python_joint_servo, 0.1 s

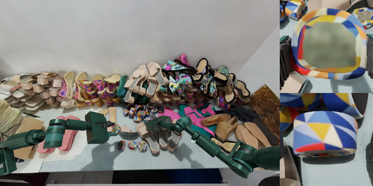R joints -85 85 63 -84 4 44 18, 457 -75 37, 53 42 -74, 46 -87 -16, 74. L joints 65 63 -30 -120 -26 68 -16, 324 147 189, 23 -58 -78, -93 -36 -1, 58. Torso joints 19. Base. Camera 60 -1 836, 64 0 -77, 0 -100 0
right.servo_j([-1.485, 1.487, 1.104, -1.472, 0.071, 0.762, 0.316])
right.gripper.move(0.074)
left.servo_j([1.126, 1.102, -0.530, -2.094, -0.462, 1.195, -0.272])
left.gripper.move(0.058)
torso.move(0.019)
base.move(0.000, 0.000, 0.000)

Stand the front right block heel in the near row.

right.servo_j([-1.482, 1.491, 1.103, -1.457, 0.069, 0.752, 0.316])
right.gripper.move(0.073)
left.gripper.move(0.052)
